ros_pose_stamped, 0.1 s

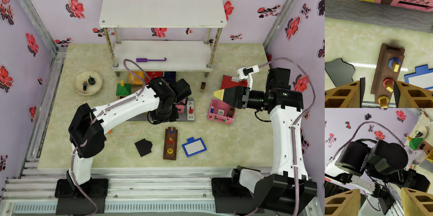R 223 -183 348, 25 96 -11, 53 -23 -82, 41. L 239 -17 139, 13 -2 -99, 12 -99 4, 32. Camera -166 -4 952, 49 -1 -87, -1 -100 0
right_pose: {position: {x: 0.2233, y: -0.1831, z: 0.3485}, orientation: {x: -0.733, y: -0.129, z: -0.281, w: 0.606}}
right_gripper: {position: 0.0413}
left_pose: {position: {x: 0.2389, y: -0.0168, z: 0.1392}, orientation: {x: 0.996, y: 0.060, z: 0.066, w: 0.014}}
left_gripper: {position: 0.0320}

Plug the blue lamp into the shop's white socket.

right_pose: {position: {x: 0.2244, y: -0.1834, z: 0.3480}, orientation: {x: -0.735, y: -0.128, z: -0.281, w: 0.604}}
right_gripper: {position: 0.0400}
left_pose: {position: {x: 0.2263, y: -0.0329, z: 0.1214}, orientation: {x: 0.998, y: 0.064, z: 0.017, w: -0.003}}
left_gripper: {position: 0.0323}
